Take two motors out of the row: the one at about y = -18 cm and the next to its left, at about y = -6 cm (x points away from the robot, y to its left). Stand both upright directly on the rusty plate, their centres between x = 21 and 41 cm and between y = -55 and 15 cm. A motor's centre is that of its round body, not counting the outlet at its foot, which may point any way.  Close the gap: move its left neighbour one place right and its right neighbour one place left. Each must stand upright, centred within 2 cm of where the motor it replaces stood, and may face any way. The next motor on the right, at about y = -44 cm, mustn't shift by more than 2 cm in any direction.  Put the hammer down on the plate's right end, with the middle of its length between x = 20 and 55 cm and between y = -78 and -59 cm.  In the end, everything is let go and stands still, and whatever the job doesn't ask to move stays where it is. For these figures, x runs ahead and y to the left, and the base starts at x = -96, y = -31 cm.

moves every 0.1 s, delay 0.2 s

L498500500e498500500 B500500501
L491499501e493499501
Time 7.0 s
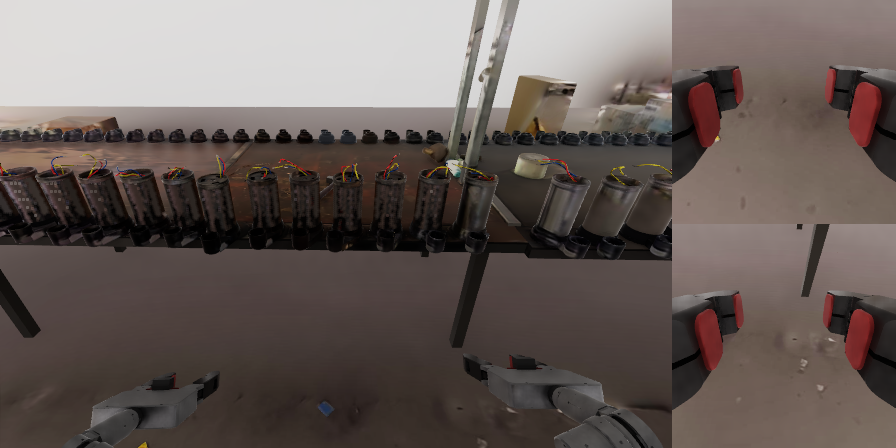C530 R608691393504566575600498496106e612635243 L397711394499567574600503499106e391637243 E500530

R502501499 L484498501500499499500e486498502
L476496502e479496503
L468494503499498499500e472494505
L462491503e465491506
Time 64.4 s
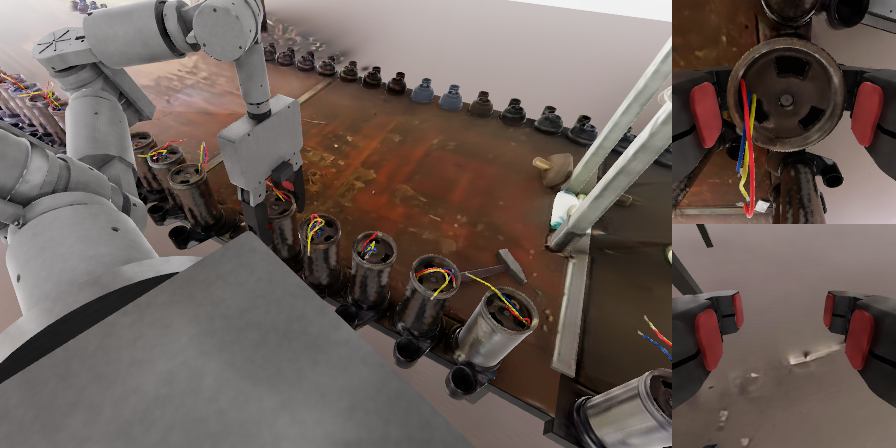C548 R650737228557566550567498426106e542626136 L467647381499600501443500418106e402549375 E546548

hold
L499500500500500500496
hold
L500499500500500500506
L500499500500500500493
L500500500500500500496
hold
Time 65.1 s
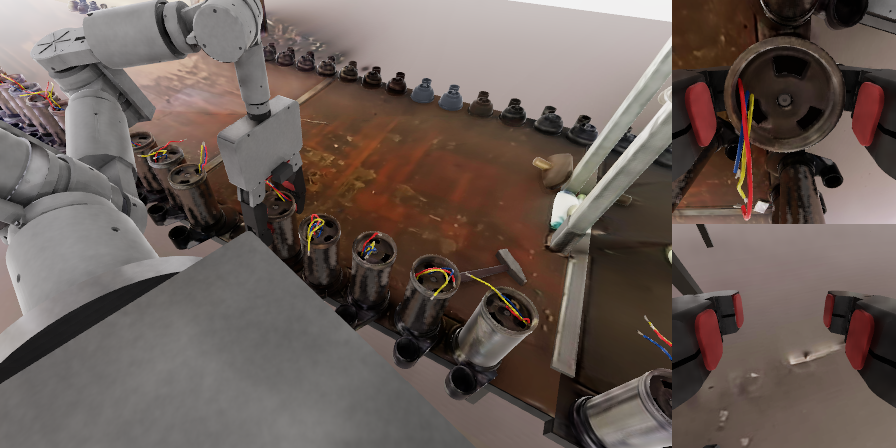C548 R650737228557566550567498426106e542626136 L467647381499600500443500418097e402550375 E546548

L500500499500500500506
L501499500500500500510e501507501
L503500506e504507503
L504501510499499500509
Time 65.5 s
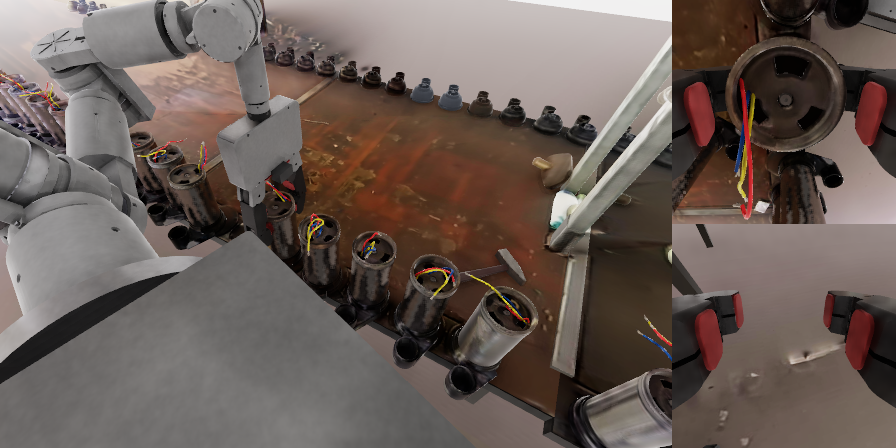C548 R650737228557566550567498426106e542626136 L467647381499600500442500418091e402550375 E546548

L506500513500499500508
L507500514
L506500513500501500510
L507499514
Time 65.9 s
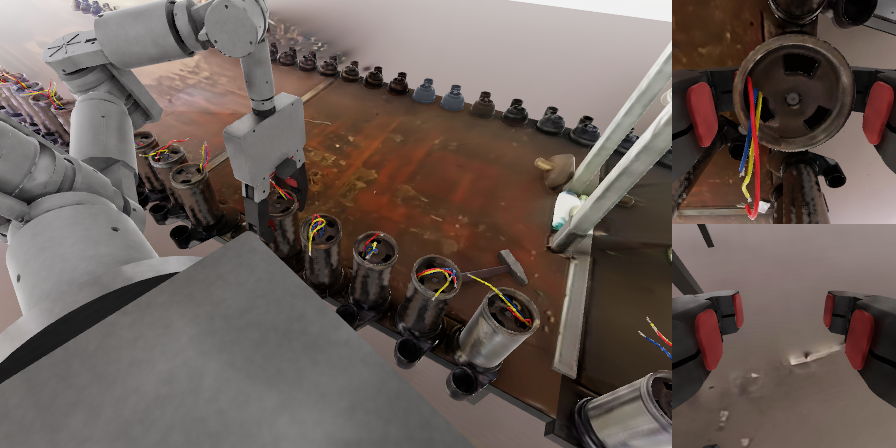C548 R650737228557566550567498426106e542626136 L469647386498600500443499418093e404551377 E546548

L504500508500500500509
L505500508
L506500511500500500510
L508499513
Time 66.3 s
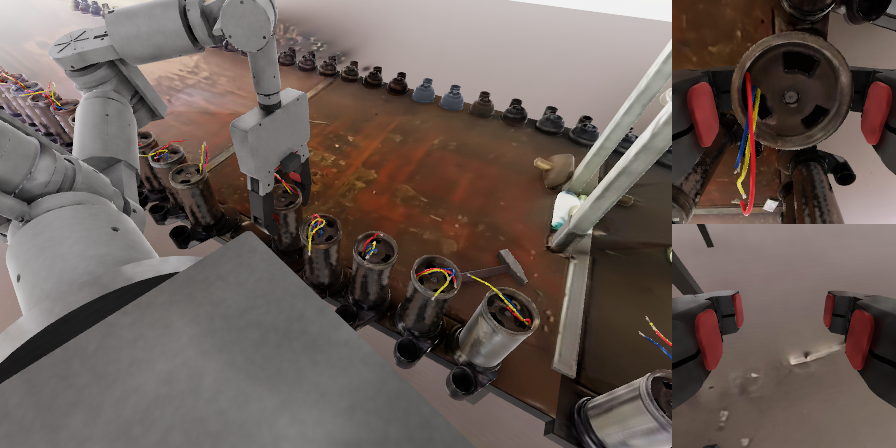C548 R650737228557566550567498426106e542626136 L471647390498600499443499418090e407550378 E546548

L507500513500500500508
L508500514
L507500513500499500509
L505500508
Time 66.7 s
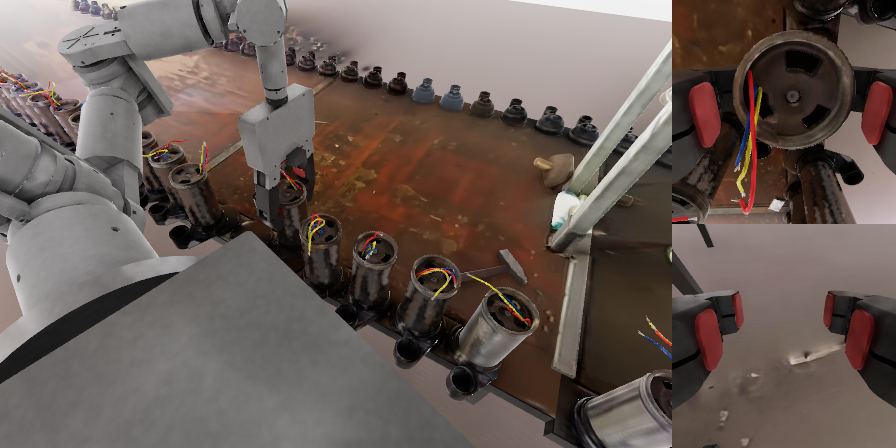C548 R650737228557566550567498426106e542626136 L474647396498600499443498418089e411549379 E546548

L505500508501500500509
L507500512
L507500513500500499508
L508499513500500499505
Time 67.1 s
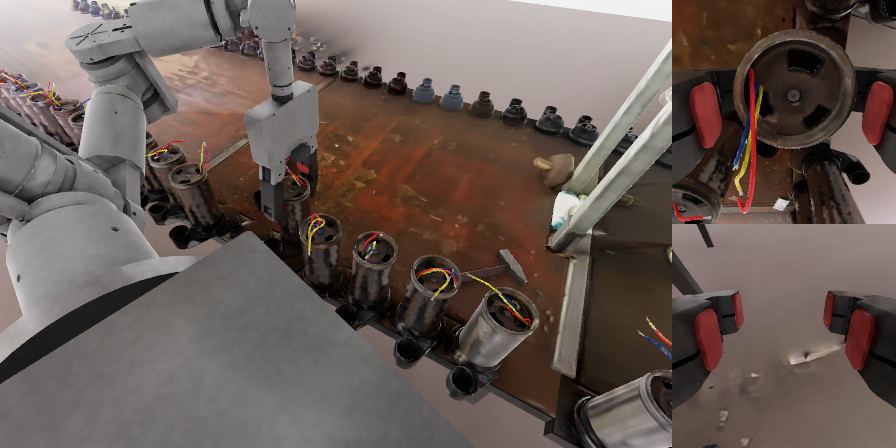C548 R650737228557566550567498426106e542626136 L475647399498600500443499418088e413548379 E546548

L508500513500500500507
L508500514
L508500514500500500508
L507500512500500500505
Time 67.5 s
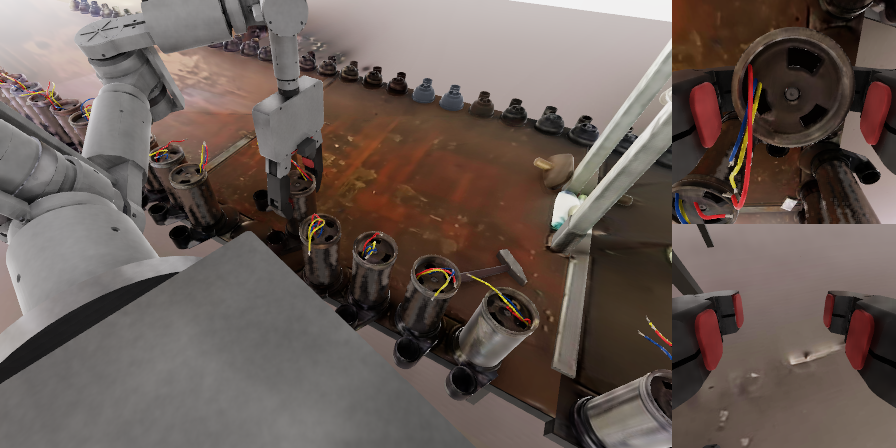C548 R650737228557566550567498426106e542626136 L478647404498600499443499418087e417547380 E546548

L506500511500500500509
L507500512
L508500513500500500508
L508500513
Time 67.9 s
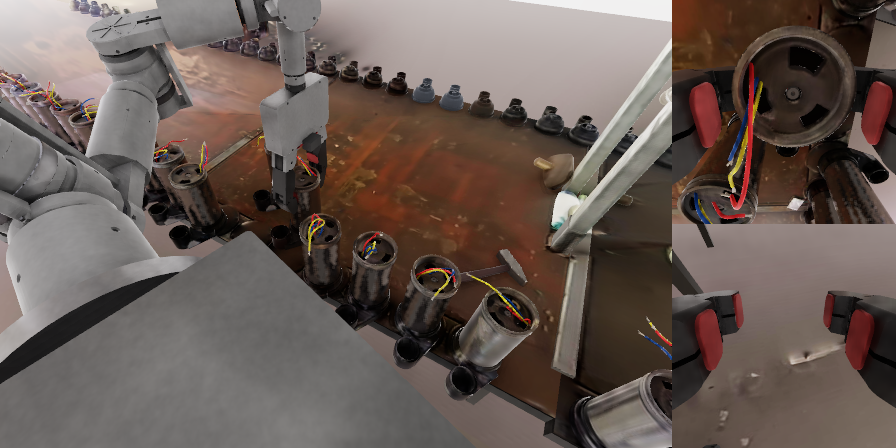C548 R650737228557566550567498426106e542626136 L481647410498600499443499418090e423546381 E546548

L507500513500500500509
L508500513
L508500513500500499509
L508500513
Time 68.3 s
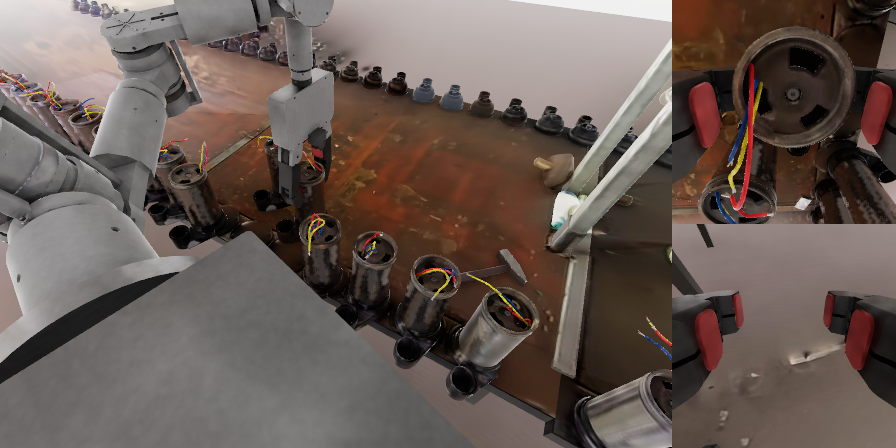C548 R650737228557566550567498426106e542626136 L484647415498600499443498418094e427545381 E546548

L504500508501500500509
L505500507501500500507
L506500510500500500505
L506500511500499500510
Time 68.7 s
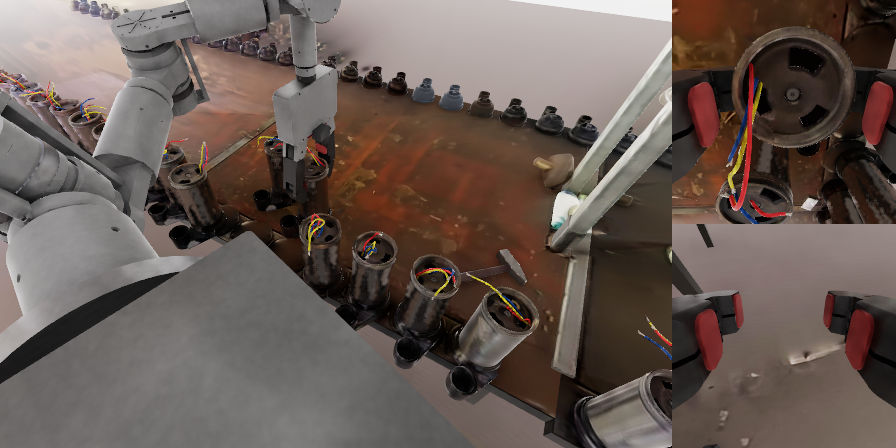C548 R650737228557566550567498426106e542626136 L486647419499600500443499418090e431545381 E546548

L506499510
L505500508500500500509
L505500507
L504500506500500500509
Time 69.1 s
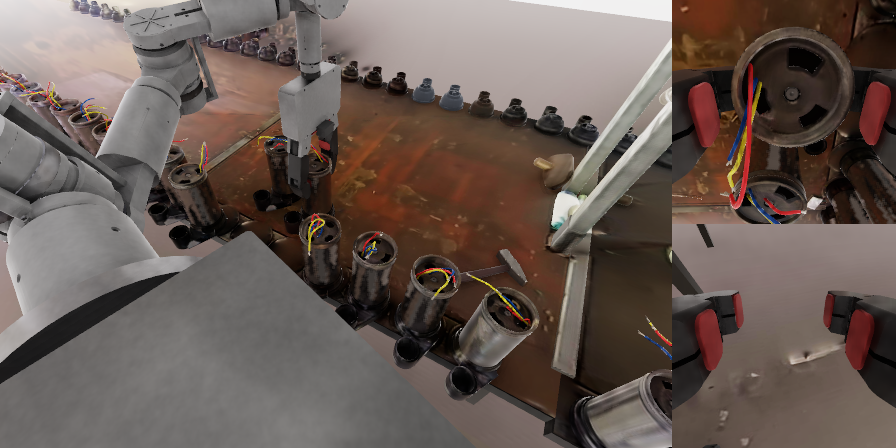C549 R650737228557566550567498426106e542626136 L488647422499600500443499418088e436544381 E546548

L504500506
L504500506500500500506
L504500506500500500508
L503500505
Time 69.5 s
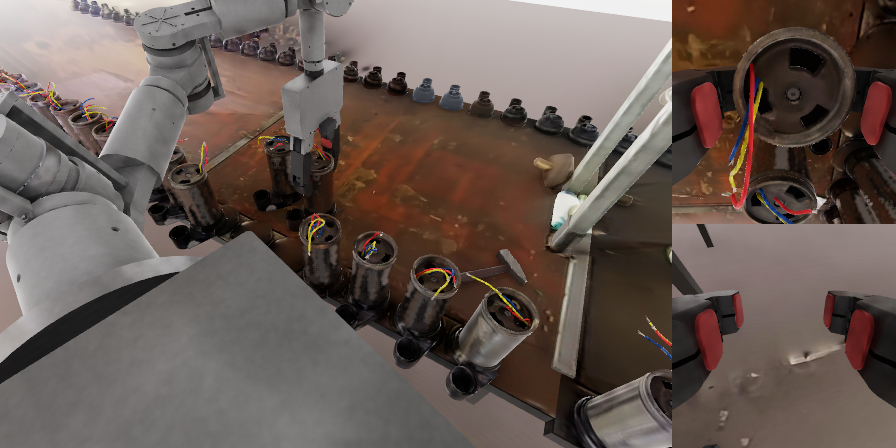C549 R650737228557566550567498426106e542626136 L489647425499600500443499418089e439544381 E546548

L503500504500500499509
L502500504
L501501503500500500509
L503500504
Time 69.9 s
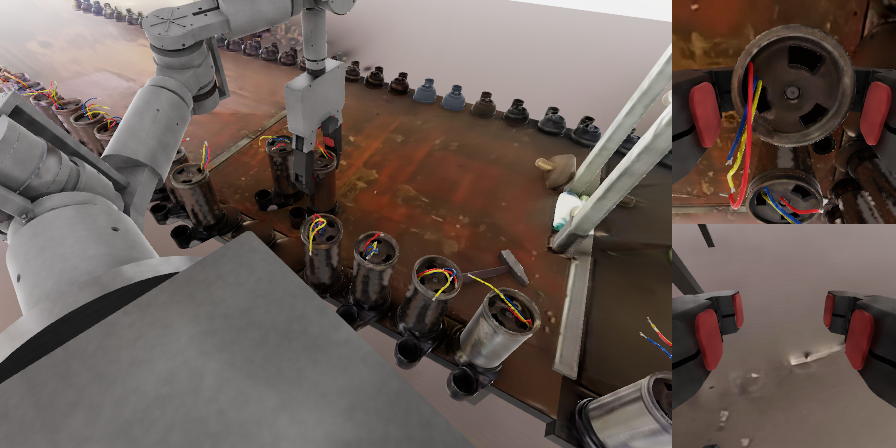C549 R650737227557566550567498426106e542626136 L490647426499600499443499418092e442544380 E546548

L503500504500500500509
L503499504
L502500502500500500508
hold
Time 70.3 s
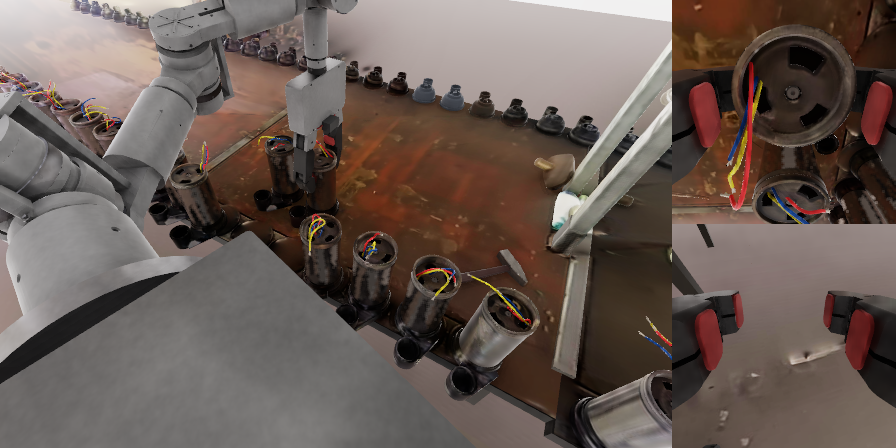C549 R650737228557566550567498426106e542626136 L491647428499600499443499418092e444544380 E546548

L501500500500500500510
L500500499500500500519
L499500498501500500526
L499500498
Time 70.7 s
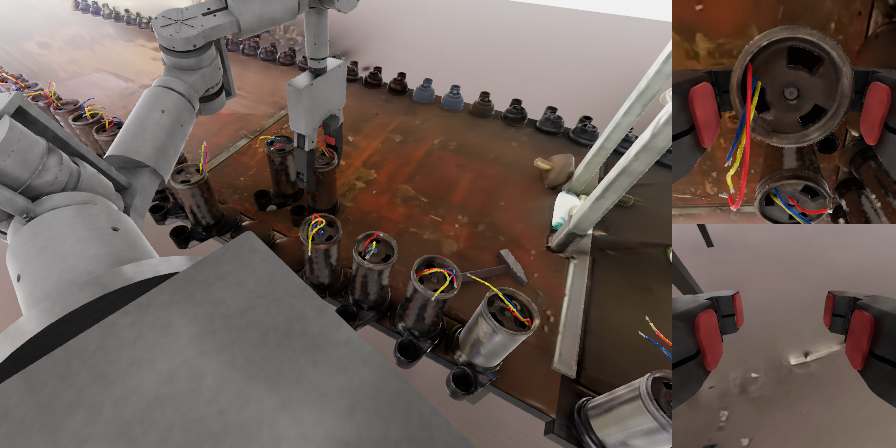C549 R650737228557566550567498426106e542626136 L491647428499600500442499418105e444544380 E546548

L498500499
L499500498
L499500497
hold
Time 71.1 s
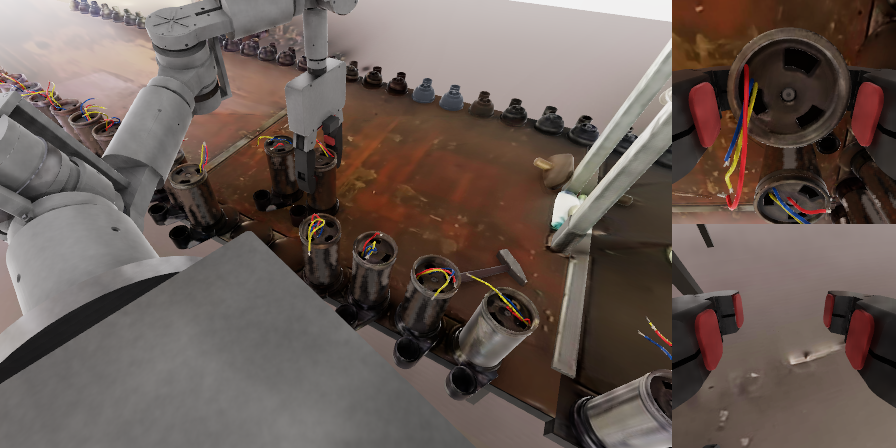C549 R650737228557566550567498426106e542626136 L491647427499600500442500418106e443544380 E546548

hold
hold
hold
L506491496e506493498
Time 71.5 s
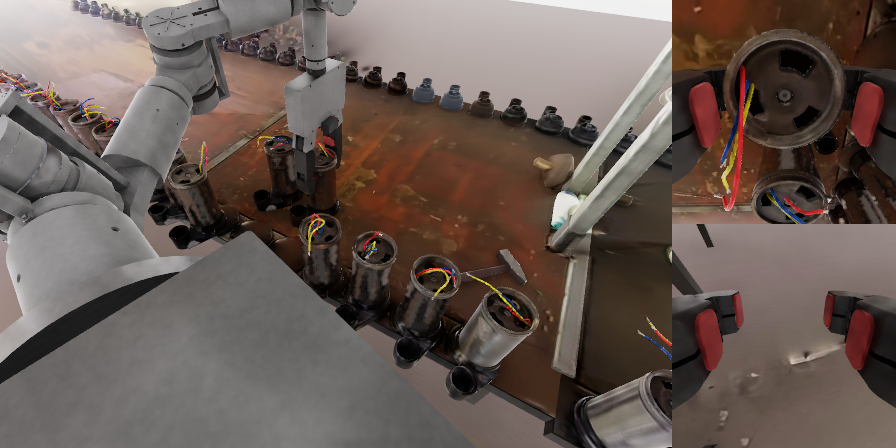C549 R650737228557566550567498426106e542626136 L490647427499600500442500418106e443542380 E546548

L520469486499501499500e519476492
L534444477e530457483
L539427473500500498500e535446474
L534428476502500497500e528449471
L522449484502500498500e516465478
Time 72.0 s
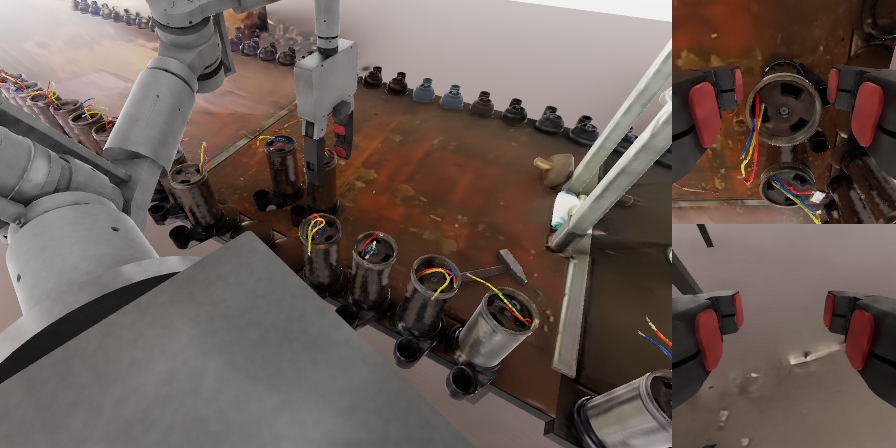C549 R650737228557566550567498426106e542626136 L502628419500600500442500418106e450531375 E546548

L509478494e507486490
L501496499
hold
hold
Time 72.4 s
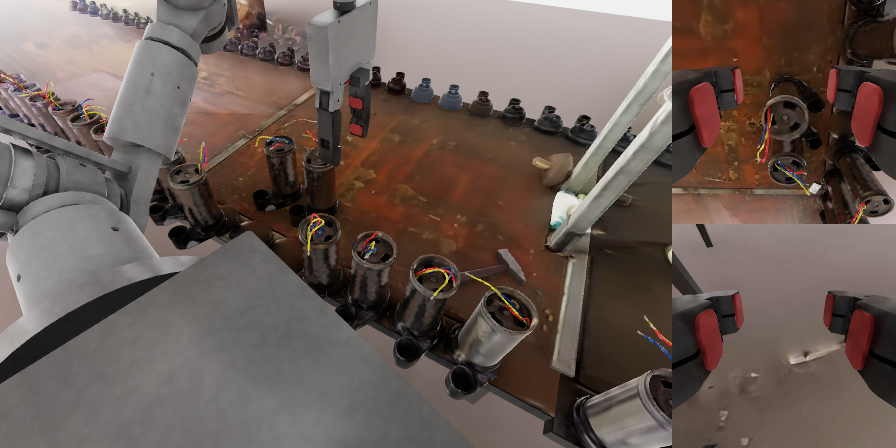C549 R650737228557566550567498426106e542626136 L507614415502600502442503418106e456520368 E546548

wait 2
L501499499501499500500e496498500
L503497497501498499500e494495499
L504494496501497499500e495491497
L507490493502495499500e495488494
L507488489503493499500e493484492
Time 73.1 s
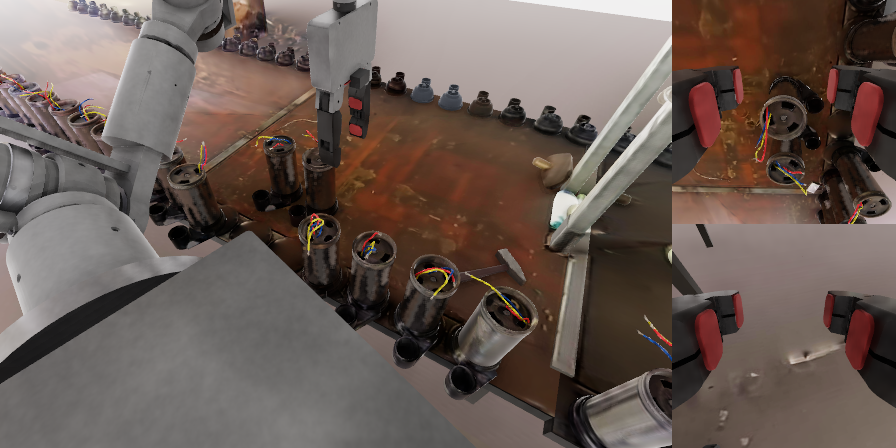C549 R650737228557566550567498426106e542626136 L508614414503600503445504417106e455518368 E546548

L507486486503492499500e491481490
L506486484502490498500e490480488
L504487480502489498500e488478486
L501489476502487499500e486477484
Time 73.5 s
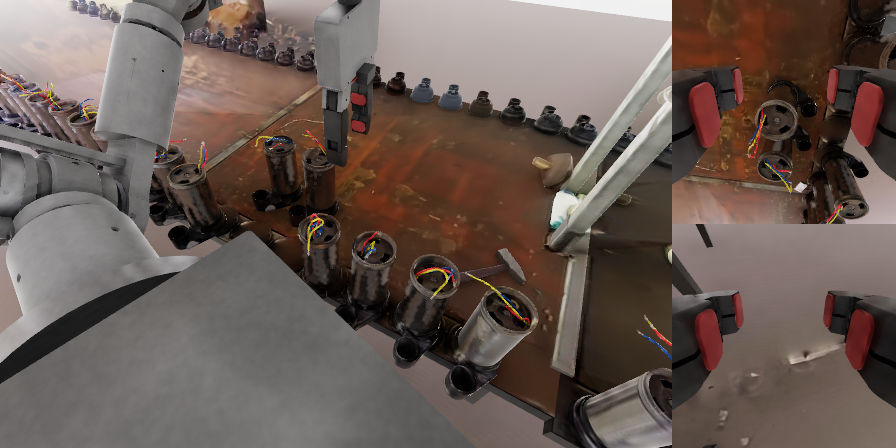C549 R650737228557566550567498426106e542626136 L510608409503600507455508411106e451511364 E546548

L496491473501485499500e484477483
L492494470500484498500e480476482
L488497467500483498500e478477480
L484500465499482499500e478479479
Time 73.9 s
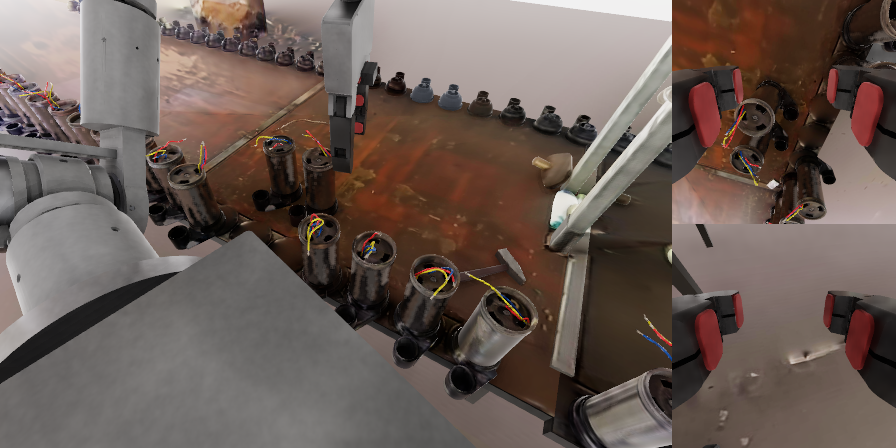C549 R650737228557566550567498426106e542626136 L509605397503600509475510404106e445502357 E546548

L481503463498481499500e478481479
L478506462498480499500e477482479
L476508462498480499500e477484478
L475509463497480500500e479487479
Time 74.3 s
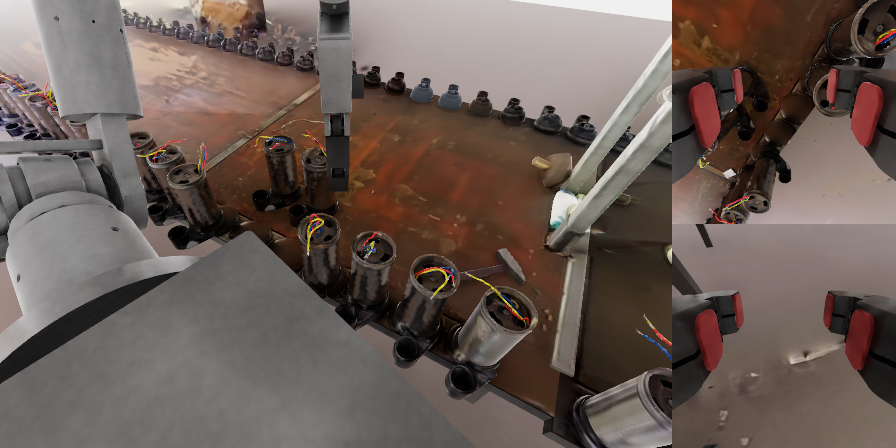C549 R650737228557566550567498426106e542626136 L500607382502600508503508400106e436494349 E546548

L475510464497481500500e480489481
L476510466497482500500e481491482
L479510469497484500500e482493484
L482509472497486500500e485495486
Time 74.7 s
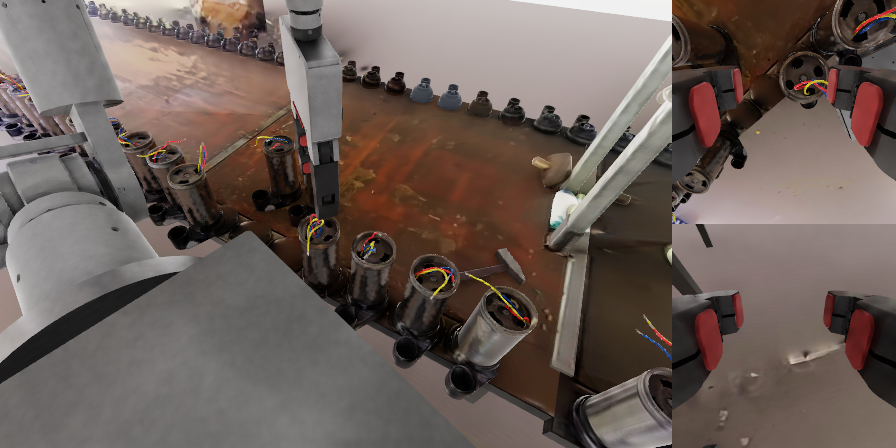C549 R650737228557566550567498426106e542626136 L490611367500600504531504405106e428489341 E546548

L485507477497489500500e487496488
L489505484498492500500e490497491
L494503491499495500500e494499495
L498501496e497500498
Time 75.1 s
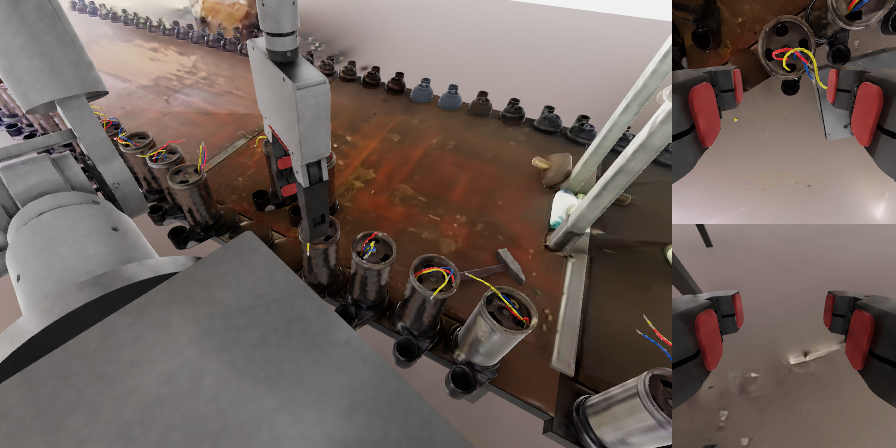C549 R650737228557566550567498426106e542626136 L483614357499600500546500411106e423487337 E546548

hold
hold
hold
hold
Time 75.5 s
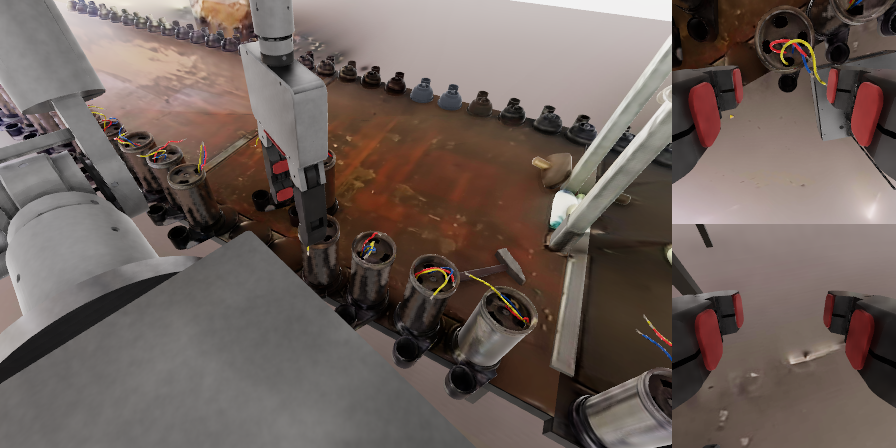C549 R650737228557566550567498426106e542626136 L483614356499600500548500412106e422487336 E546548

L500507500
L500513500
L501514500501499500500
L501514500
L501515500e499506512
L501514500e499507514
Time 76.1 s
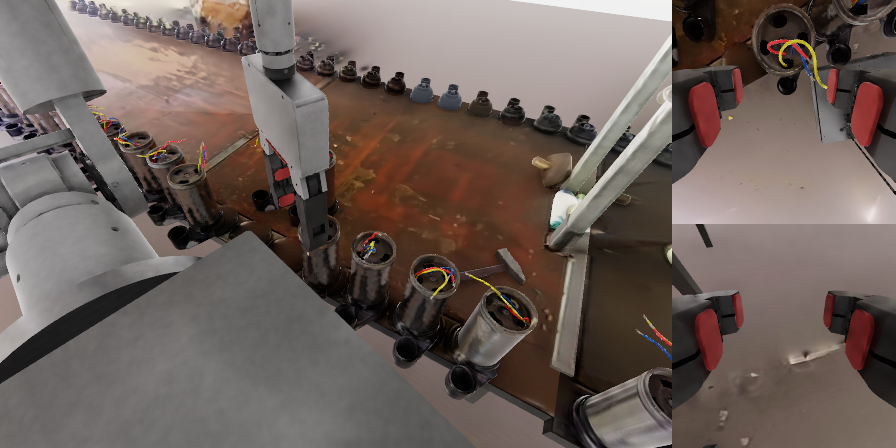C549 R650737228557566550567498426106e542626136 L483620356499600500549501413106e422487338 E546548

L501514501
L502514502
L502515502
L502515501
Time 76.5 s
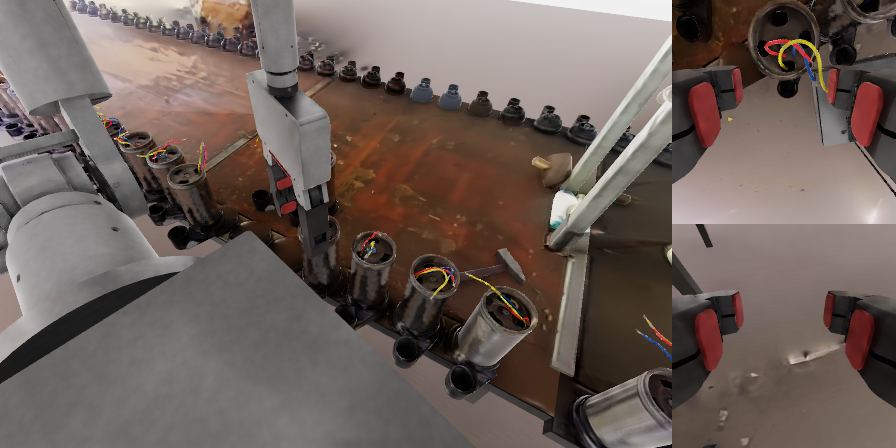C549 R650737228557566550567498426106e543627135 L484625356500600500549500413106e424489340 E546548

L501510501
R499503499 L502511501
L502513501
L502515501
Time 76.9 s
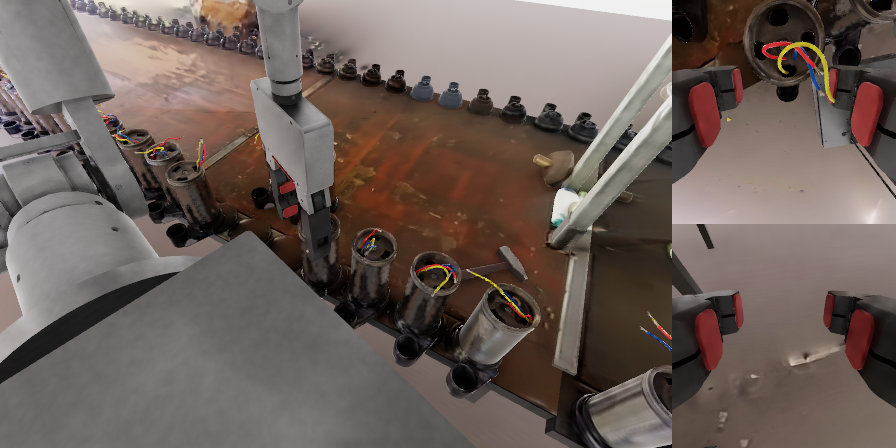C549 R650731230557565550568498427106e544623133 L483625358499600500550501413106e426485340 E546548

R500502499 L503516502
L502510501
L503509502e521491482
L505509504e516496492
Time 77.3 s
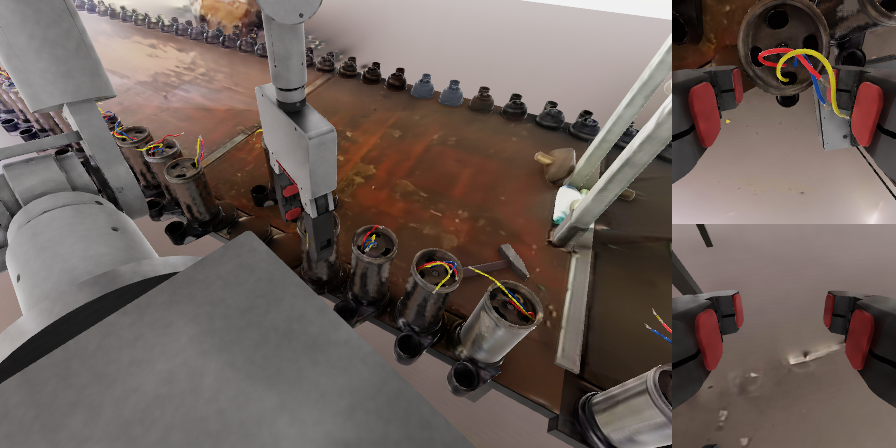C548 R650730228557566550567498426106e545623130 L486629359499600500548500412106e432484338 E546548

L506509504
L505509503
L505509503
L505508503e500506515
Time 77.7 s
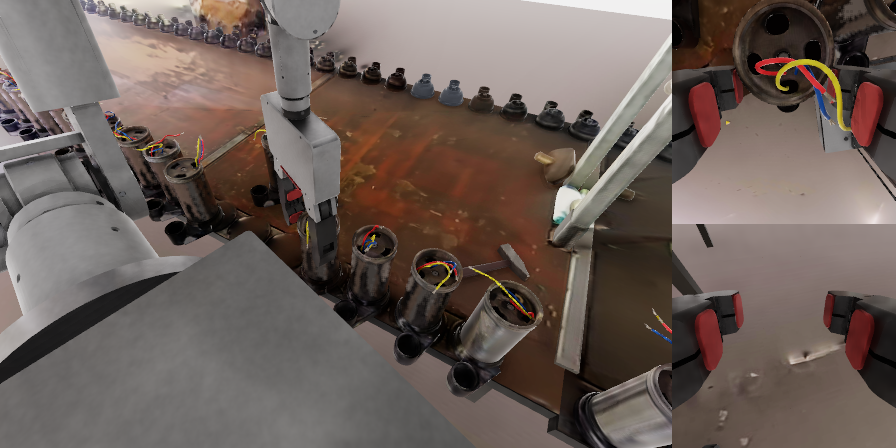C548 R650730228557566550567498426106e545623130 L488632360499600500548500412106e438483336 E546548

L503506502e496506516
L503505502
L503505503
L503505502
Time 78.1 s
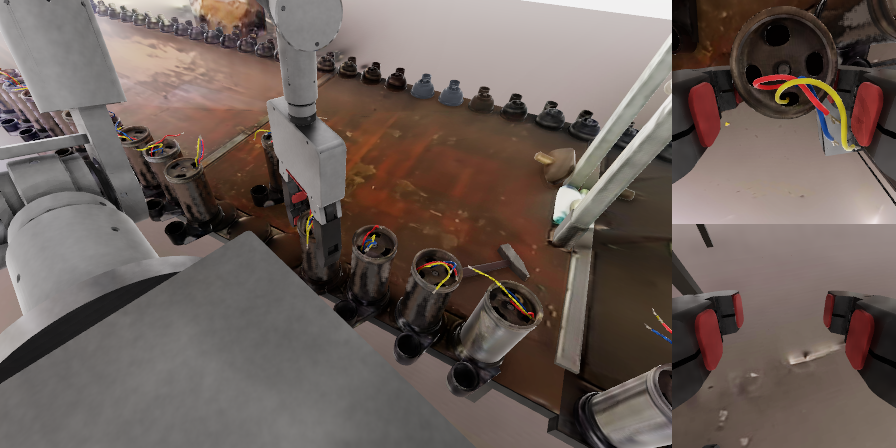C548 R650730228557566550567498426106e545623130 L489635361499600500548501412106e439485340 E546548

L503505502
L502504502e499503508
L502504501e498504509
L502504501
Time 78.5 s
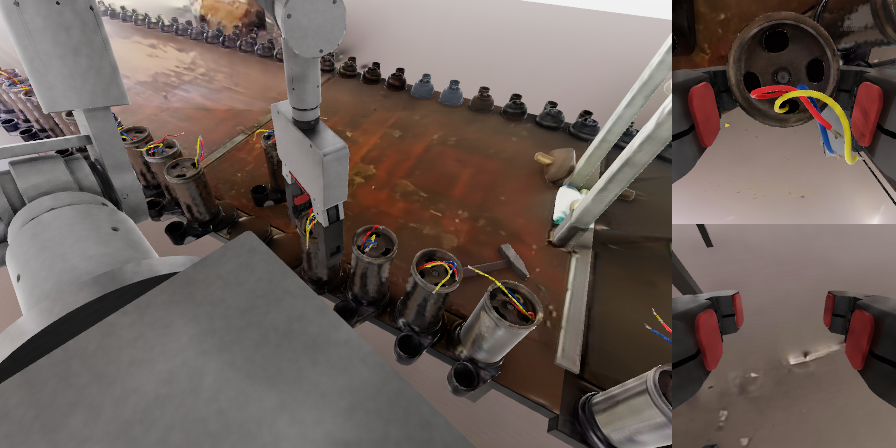C548 R650730228557566550567498426106e545623130 L491637362499600500548501412106e440486342 E546548

L502503501
L501503501
L502503501
L502503501
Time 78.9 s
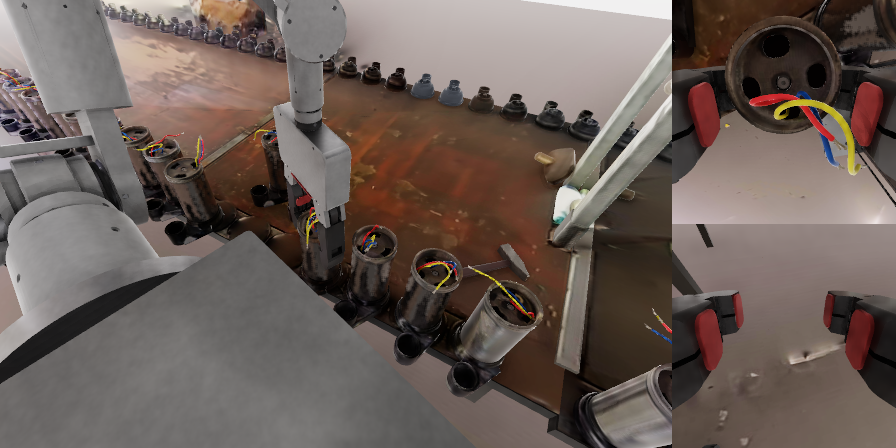C548 R650730228557566550567498426106e545623130 L492638362499600500548501412106e441487344 E546548

L502503501
L502503502
L502504502
L502504501
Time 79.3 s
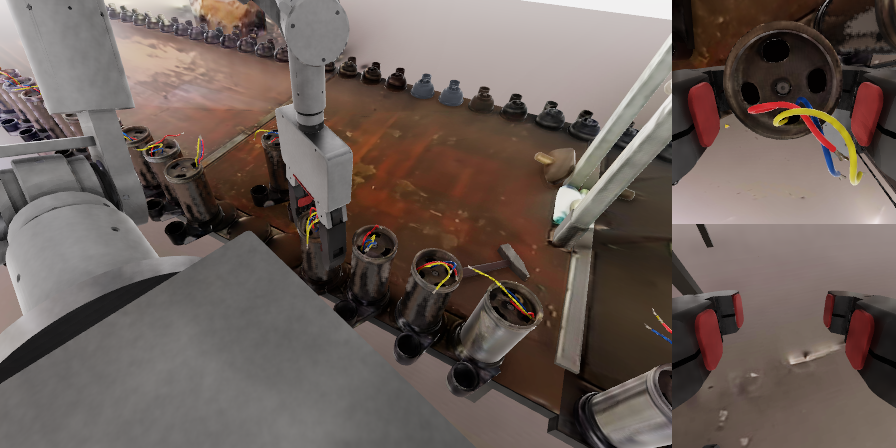C548 R650730228557566550567498426106e545623130 L492639363499600500548501412106e442488344 E546548

L501503501
L501502501
hold
hold
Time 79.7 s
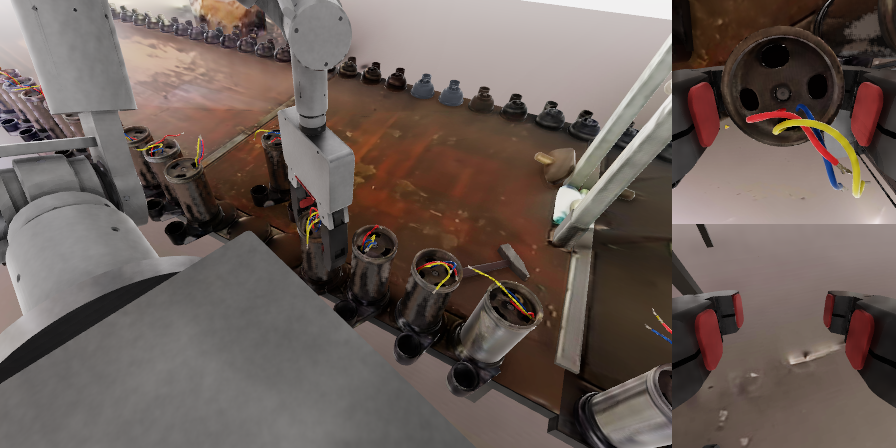C548 R650730228557566550567498426106e545623130 L493640363499600500548501412106e443488345 E546548

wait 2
L500500500500499500494
L500500500500499500494
L500500500500500500505
L500500500500500500492
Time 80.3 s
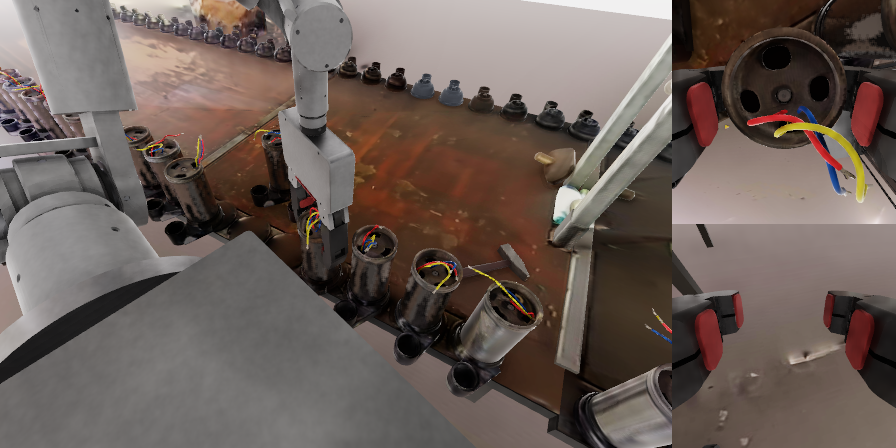C548 R650730228557566550567498426106e545623130 L493641363499600500549501413105e443488345 E546548

L500500500500500500496
hold
L500500500500500500505
L501499500500500500509
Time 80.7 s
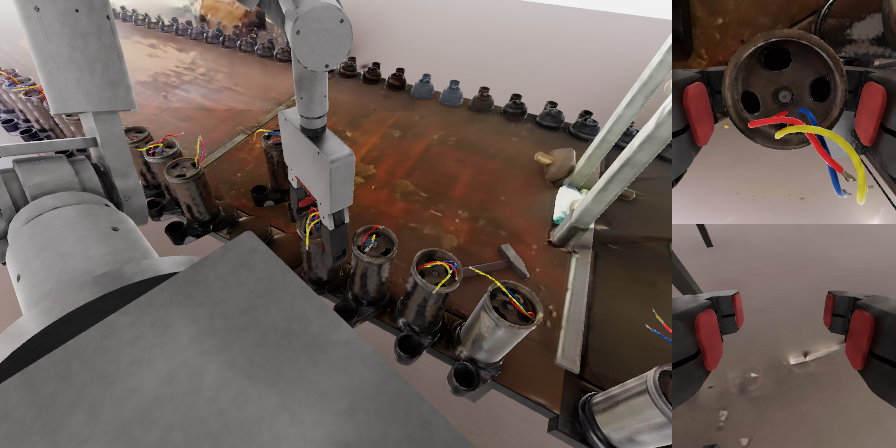C548 R650730228557566550567498426106e545623130 L492641363499600500549501413089e443488345 E546548

L496499504500499500509
L491500508500497499509e489501505
L489500509500497499508
L489499509500497500508
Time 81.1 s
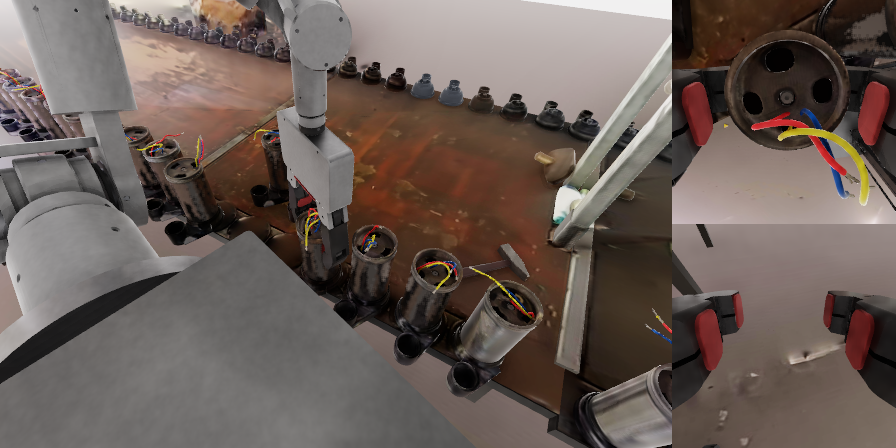C548 R650730228557566550567498426106e545623130 L492640364500600500551500414088e442488346 E546548

L488500509500497501507
L491500507500498500508
L491500507500498500506
L500500500500500500506 B500500500
